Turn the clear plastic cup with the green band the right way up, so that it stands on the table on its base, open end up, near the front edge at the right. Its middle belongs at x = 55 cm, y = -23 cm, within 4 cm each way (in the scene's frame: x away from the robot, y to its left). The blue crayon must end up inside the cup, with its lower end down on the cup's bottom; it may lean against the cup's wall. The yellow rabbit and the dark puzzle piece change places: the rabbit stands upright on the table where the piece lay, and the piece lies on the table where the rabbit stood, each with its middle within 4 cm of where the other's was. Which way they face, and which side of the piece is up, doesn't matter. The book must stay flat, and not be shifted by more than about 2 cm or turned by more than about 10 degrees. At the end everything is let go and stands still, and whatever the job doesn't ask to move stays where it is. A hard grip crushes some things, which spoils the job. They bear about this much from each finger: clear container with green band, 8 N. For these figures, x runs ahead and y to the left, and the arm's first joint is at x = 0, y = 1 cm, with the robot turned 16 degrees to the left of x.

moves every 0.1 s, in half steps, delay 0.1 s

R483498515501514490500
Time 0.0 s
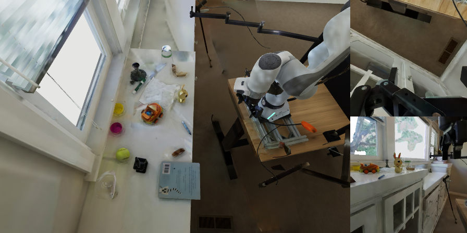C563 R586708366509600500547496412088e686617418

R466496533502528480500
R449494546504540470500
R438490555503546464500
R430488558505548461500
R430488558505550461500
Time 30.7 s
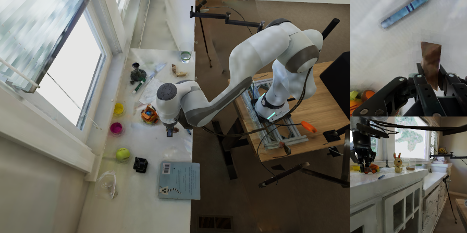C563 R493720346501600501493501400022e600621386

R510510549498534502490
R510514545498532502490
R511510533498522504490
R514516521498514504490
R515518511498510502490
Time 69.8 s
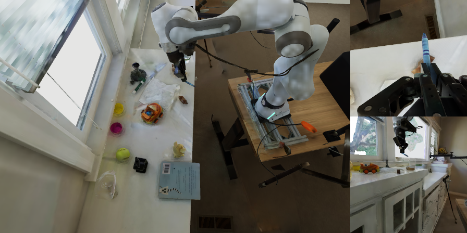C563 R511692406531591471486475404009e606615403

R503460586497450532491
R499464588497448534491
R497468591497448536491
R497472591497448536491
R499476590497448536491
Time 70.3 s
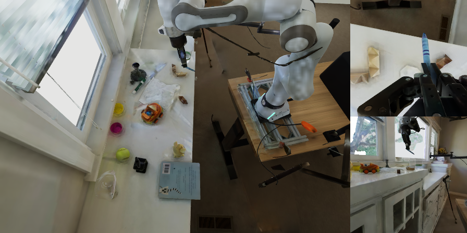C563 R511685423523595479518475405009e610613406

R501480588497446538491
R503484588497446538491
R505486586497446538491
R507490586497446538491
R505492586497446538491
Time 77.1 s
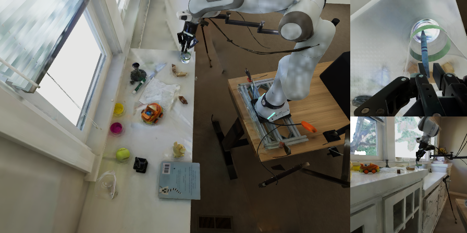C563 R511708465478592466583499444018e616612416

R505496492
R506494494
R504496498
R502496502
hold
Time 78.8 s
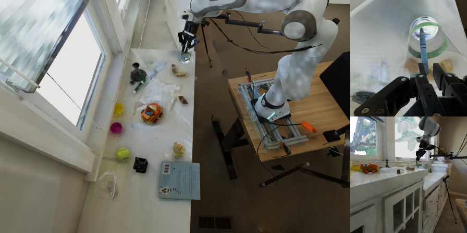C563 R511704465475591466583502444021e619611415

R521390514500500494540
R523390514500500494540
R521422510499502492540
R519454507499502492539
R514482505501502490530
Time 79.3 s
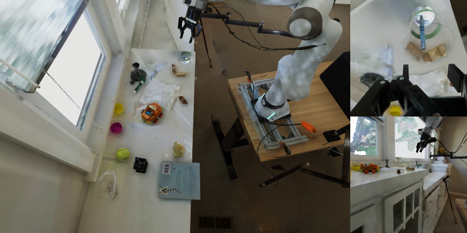C563 R513686468474590466583503445068e623609416

R514496503501502490521
R512500501501500490511
R512498501501500490500
R508498501499500492500
R502496502
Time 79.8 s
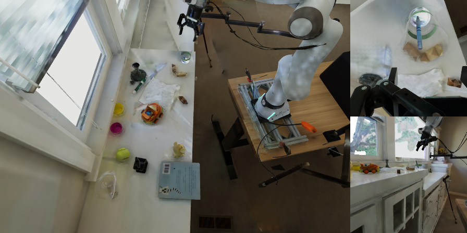C563 R514686467477591466583501445088e623609416

hold
R498502504
R498504504
R500502502
R500500502
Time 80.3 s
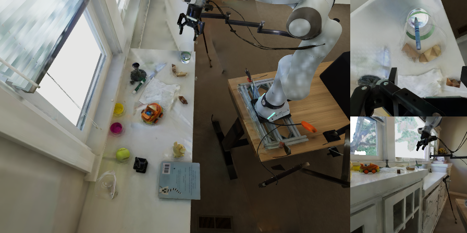C563 R514686468478591466583499444088e622609416

hold
hold
hold
hold
hold
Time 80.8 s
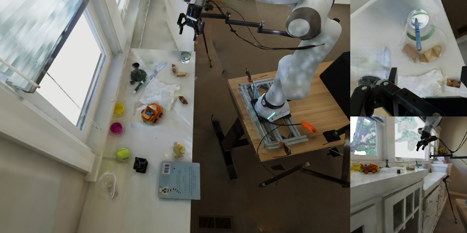C563 R514686468478591466583499444088e622610416

hold
hold
hold
hold
hold
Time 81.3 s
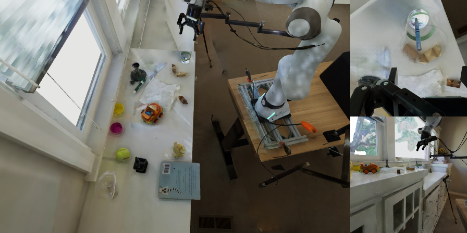C563 R514686468478591466583499444088e622610416

hold
hold
hold
hold
hold
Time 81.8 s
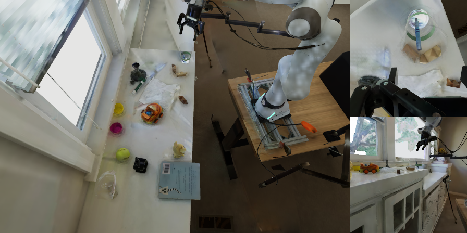C563 R514686468478591466583499445088e622610416

done
